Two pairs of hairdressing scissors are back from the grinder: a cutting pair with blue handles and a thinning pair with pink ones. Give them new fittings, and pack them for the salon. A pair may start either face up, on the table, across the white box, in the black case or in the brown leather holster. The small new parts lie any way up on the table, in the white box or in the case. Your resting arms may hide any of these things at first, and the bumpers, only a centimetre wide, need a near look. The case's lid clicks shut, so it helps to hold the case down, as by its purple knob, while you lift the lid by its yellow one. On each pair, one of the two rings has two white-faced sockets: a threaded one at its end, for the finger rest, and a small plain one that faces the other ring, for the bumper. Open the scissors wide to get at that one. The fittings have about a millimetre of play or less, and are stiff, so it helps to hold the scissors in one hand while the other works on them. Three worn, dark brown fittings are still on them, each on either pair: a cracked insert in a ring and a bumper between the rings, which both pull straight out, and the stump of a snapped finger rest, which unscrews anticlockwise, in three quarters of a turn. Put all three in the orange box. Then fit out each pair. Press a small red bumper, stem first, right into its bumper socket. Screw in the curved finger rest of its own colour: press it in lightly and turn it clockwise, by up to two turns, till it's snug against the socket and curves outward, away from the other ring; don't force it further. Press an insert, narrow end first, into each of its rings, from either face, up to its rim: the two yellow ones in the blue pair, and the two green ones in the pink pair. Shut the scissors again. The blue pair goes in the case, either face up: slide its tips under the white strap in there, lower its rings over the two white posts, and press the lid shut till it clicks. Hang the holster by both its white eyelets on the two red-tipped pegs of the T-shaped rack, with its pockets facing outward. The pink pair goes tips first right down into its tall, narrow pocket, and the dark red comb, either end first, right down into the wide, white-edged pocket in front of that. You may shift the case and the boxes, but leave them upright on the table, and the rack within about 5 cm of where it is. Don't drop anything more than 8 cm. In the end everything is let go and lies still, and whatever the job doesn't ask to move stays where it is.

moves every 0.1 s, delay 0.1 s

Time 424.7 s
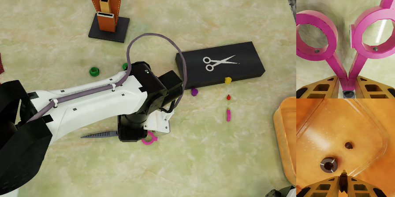C565 R622660305499600501571500570008 L492668303481598498508499400018

L500497501
L501497502
L501497502
L501497502
L501497502
L501497502
L501497502
L501497502
L501497502
L501507502
L502515502
L502517502
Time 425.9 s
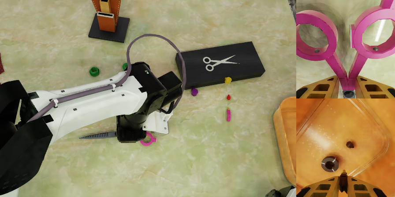C565 R621659304499600500571501570008 L491669303480598497508499400018

R500506501 L504516504
R500510502 L505513505
R500514502 L505513504
R501517501 L504513504
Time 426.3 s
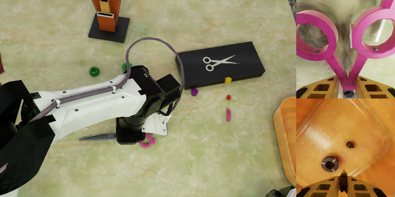C565 R622660304499600500571501571008 L491671303480598497508499400018

R501519501 L503512503
R501519501 L503512503
R501519501 L503513503
R501519501 L503513503
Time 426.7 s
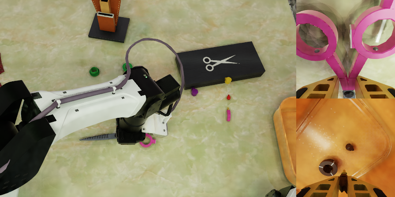C565 R622662305499600500571501571008 L491672303481598498508499400018

R500516501 L503513503
R500512501 L502513502
R501510501 L502512502
R500510500 L502512502
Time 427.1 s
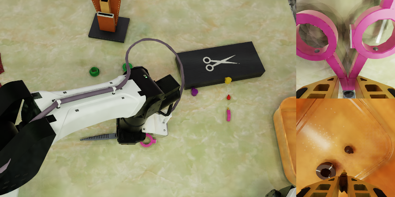C565 R622664305499600500571501571008 L491672303481598498508500400018

R500510500 L502512503
R499509499 L502511502
R499508499 L500510501
R500504500 L499507500
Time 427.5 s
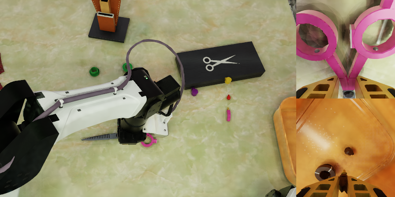C565 R622666305499600500571501571008 L492674303482598499508500400018

R501502501 L499503500
hold
hold
hold
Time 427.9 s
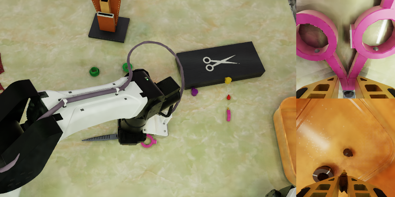C565 R622667305499600501571500571008 L492675303481598498508500400018

hold
L500500500
L500499500
R499500499500500500520 L500499500500500500516
R499500499500500500520 L500499500500500500516
R500500500501500500516 L500499500500500500514
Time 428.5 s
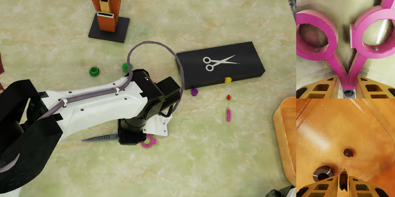C565 R622667305499600500571500571026 L492675303481598498508500400032

R500499501
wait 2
R501483501 L500479500
R501468500 L500458500
R501469501 L509463501500498495500
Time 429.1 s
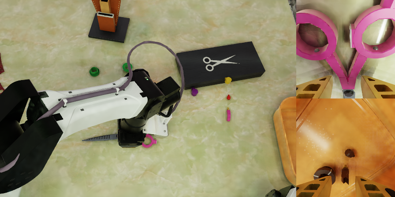C565 R622667305499600500571500571027 L492674303481598498508499400032

R500473500 L518474502501497489500
R496483497 L521481499501495485474
R495489495 L528480499501494482474
R497489497 L524480501502495484487
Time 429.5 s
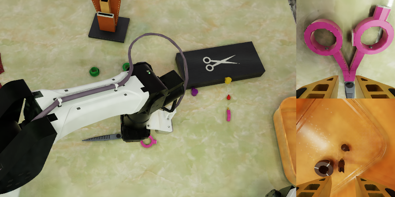C565 R622662306500600502571499571027 L495670304485599497510499401011

R498489498 L518481501502497487500
R498489499 L513483501502498490500
R499492500 L510484500501499492505
R499496500 L509484500501499493505
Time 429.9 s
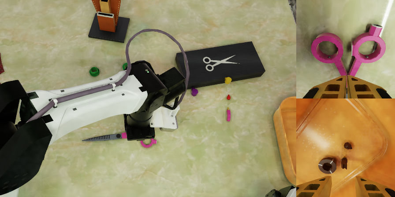C565 R622660305500600501571499571027 L499669304492600497513498401001

L508484500502499493505
L507485501502499494505
L505490501501499496505
L502497500
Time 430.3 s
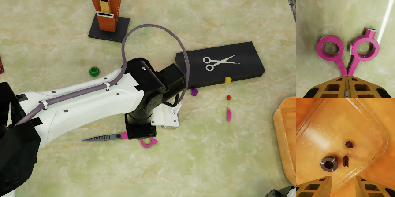C565 R622659305500600501571500571027 L500665304497600499514499401002

L501502500
L501502500
L500502501
L500502501
L500502501
L500502501
L500502501
L500502501
L501502500
hold
L501510500
L500516500
L500521500
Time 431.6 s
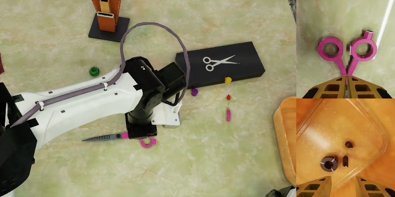C565 R622659305500600501571500571027 L501665305499600499514499401002

L499522499
L497522497
L496520497
L496518497
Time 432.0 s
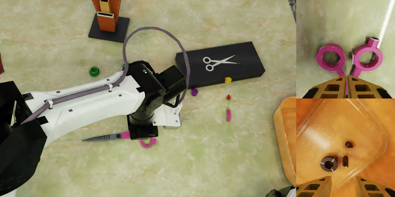C565 R622659305500600501571500571027 L502669305499600499514499401002

L496518497
L496518497
L495517496
L495514496
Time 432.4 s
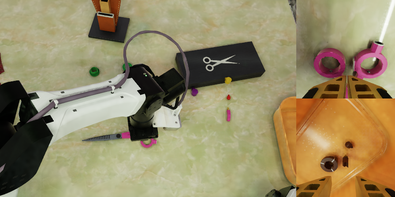C565 R622659305500600501571500571027 L502672305500600500514500401002

L495511496
L495510496
L494509496
L494509495
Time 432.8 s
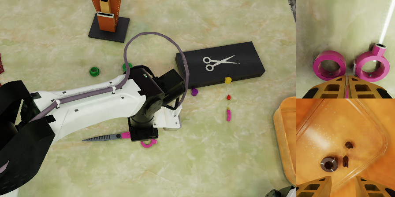C565 R622659305499600501571500571027 L502673305500600500514500401002

L495508496
L496506497
L498504499
L498503499
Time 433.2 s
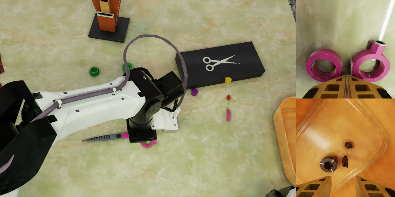C565 R622659305500600501571499571027 L501674305499600499514499401002

L498503499
L498503499
L498503499
L498503499
L498503499
L497503499
L498503499
L498503499
L498504499500500501509
L498505499500500501509
L497507499500500501517
L497508498500500501513
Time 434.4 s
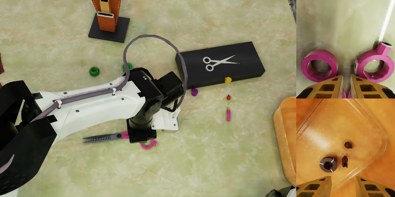C565 R622659305500600501571499571027 L501674305499600499514499401012

L497508498499500501522
L497509496498500502515
L496509495498500502523
L496510494497500502515
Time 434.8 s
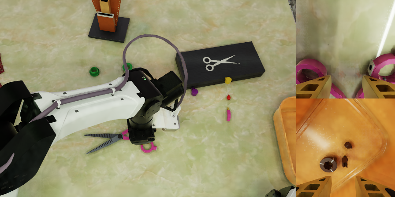C565 R622659305500600501571499571027 L502674306500600502514502401039

L496510493496500502521
L495511492496500502514
L495511492496501502517
L494511492496501503510
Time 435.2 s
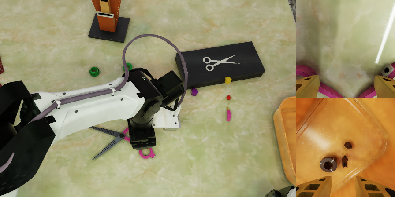C565 R622659305500600501571499571027 L503674306501600502515502401066

L494510493496501503506
L500500500500500500500
hold
hold
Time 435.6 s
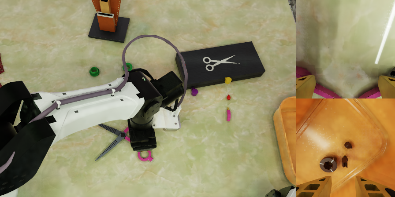C565 R622659305500600501571499571027 L503674306502600502515502401071

hold
R493489503500503500500 L499478500
R487479506500507500500 L499455500
R474471511501514501500 L492455501499504495500
R460468511500519502500 L488458504499508487500
R450474510500525503500 L478466505497515477480
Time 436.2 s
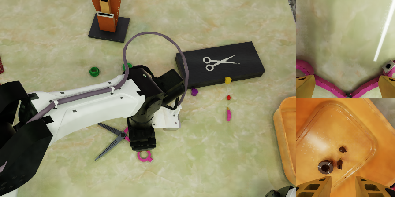C565 R619655310501600504573496568027 L501671305500600500513500401072

R447480510500529503500 L472470510497520469480
R449487509500531504500 L476472514499525462480
R452491510500532503500 L483473515501529458490
R455492511501533503500 L489473514503530457485
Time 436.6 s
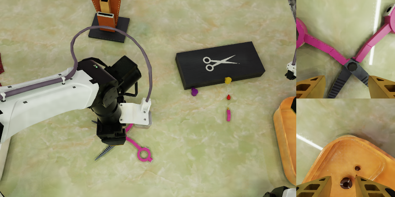C565 R602651317500600505586497550027 L484671305523596486499486401044

R456492512502533502500 L491473513504530457490
R457492514503533502500 L493474511505528460493
R457492516503533501500 L493477509505527462500
R457496519504534501500 L495483504503523469500
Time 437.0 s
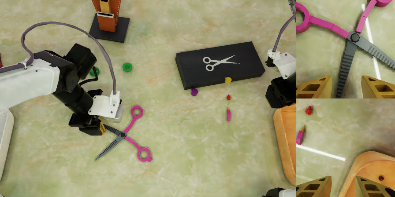C565 R589650321500600506595498531027 L478670309547586479478488403033

R457500522503535500500 L495486499501520474500
R460519522502534500500 L501480500503514481500
R464533524503533499500 L505475503504509485500
R474539520504528499500 L507474505504505489500
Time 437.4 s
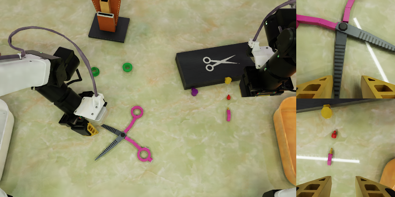C565 R573652327499600506600501506027 L474673308558576469461492408032

R483541515504524498500 L506475506503503492500
R495529510504517497500 L505477507502501493500
R501516508504512496500 L505477507502501494500
R505506506504508496500 L504480505501500495500
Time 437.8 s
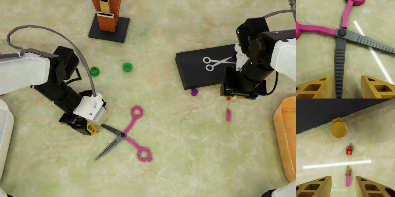C565 R566663330498600507599503488027 L475671309560574469457497410032

R506505502503505495500 L502486501500500497500
R506505499501504495500 L500490499
R506505498501503495500 L500493500
R505504498500503496500 L500494502
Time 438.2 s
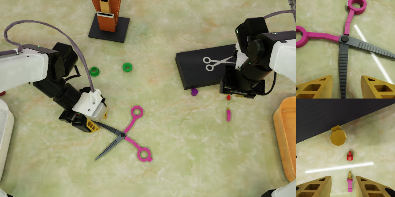C565 R566663332500600509599502484027 L476668309562571468457497410032

R504502499500502497500 L500497503
R502500500 L500499502
hold
hold
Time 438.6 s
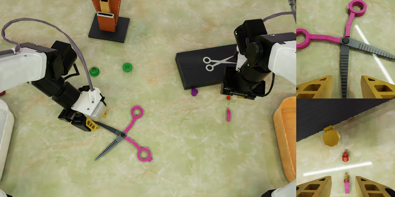C565 R567664331503599510598499482027 L476667309563571468457498410032

hold
hold
R500509500 L505507499
R501515500500498500500 L510512497
R501519501 L513516496
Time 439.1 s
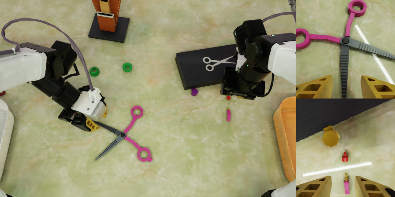C565 R567665331503599510598499482027 L476667309563571469457498410032

R500516503 L511516494
R500513505 L511517493
R501511505 L510517494
R501511504 L510517494
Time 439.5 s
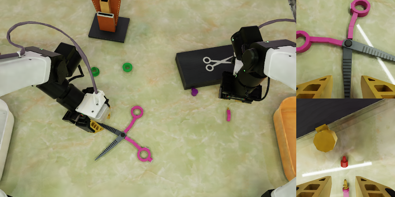C565 R567669331503600510598499482027 L478669309563572470457500410032

R501511503 L509517493
R501509503 L508516494
R501509502 L507517493
R501509502 L508518492
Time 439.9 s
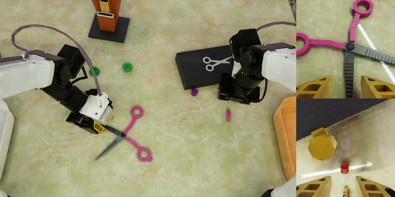C565 R567672332503599510598499482027 L480670309563572471457502410032

R502508502 L507518492
R502506502 L506516492
R502504502 L504515493
R502503501 L503515493497500501500
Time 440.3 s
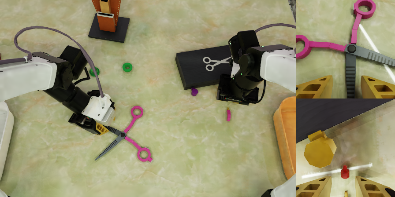C565 R567674332503599510598499482027 L481671309563572472457502410032

R502503500 L503515492497500501500
R502502500 L503514492497500501500
R501502500 L502512493497500501500
L501508497
